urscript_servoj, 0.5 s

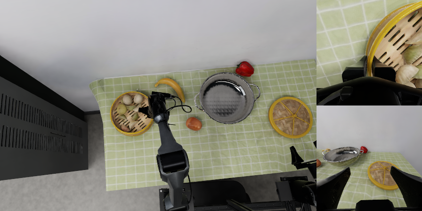R joints 6 0 2 -3 15 5, 184 -274 171, 97 12 -23, 13 -99 3, 100. L joints 9 119 -89 3 66 16, 397 359 59, -5 8 -100, 20 98 7, 8. Camera 179 356 1058, 26 -3 -97, -9 -100 0
servoj([0.0997, -0.0009, 0.0290, -0.0478, 0.2583, 0.0912]) # right
rq_move(0) # right
servoj([0.1503, 2.0773, -1.5484, 0.0536, 1.1529, 0.2877]) # left
rq_move(235) # left

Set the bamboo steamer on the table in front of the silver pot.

servoj([0.1501, 2.0471, -1.5787, 0.0546, 1.1735, 0.2952]) # left
rq_move(255) # left
